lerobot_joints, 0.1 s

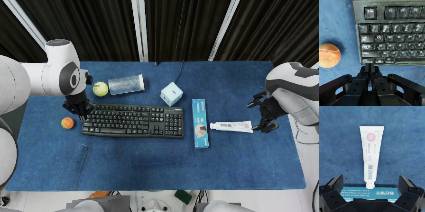R joints -19 -4 -8 -149 23 133 0, 368 -383 128, -2 34 -94, -100 -1 1, 85. L joints 13 10 -9 -138 6 125 -41, 386 292 84, -40 3 -92, -6 -100 0, 1. Camera 109 -15 873, 38 -1 -92, 0 -100 1
{"right_j1.pos": -19.2, "right_j2.pos": -3.5, "right_j3.pos": -8.1, "right_j4.pos": -148.9, "right_j5.pos": 23.1, "right_j6.pos": 132.8, "right_j7.pos": -0.5, "right_grip.pos": 100, "left_j1.pos": 13.5, "left_j2.pos": 10.2, "left_j3.pos": -8.7, "left_j4.pos": -138.2, "left_j5.pos": 5.7, "left_j6.pos": 124.7, "left_j7.pos": -41.3, "left_grip.pos": 1}

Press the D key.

{"right_j1.pos": -19.2, "right_j2.pos": -3.5, "right_j3.pos": -8.1, "right_j4.pos": -148.9, "right_j5.pos": 23.1, "right_j6.pos": 132.8, "right_j7.pos": -0.5, "right_grip.pos": 100, "left_j1.pos": 11.4, "left_j2.pos": 10.9, "left_j3.pos": -10.4, "left_j4.pos": -137.5, "left_j5.pos": 4.1, "left_j6.pos": 123.7, "left_j7.pos": -44.3, "left_grip.pos": 0}
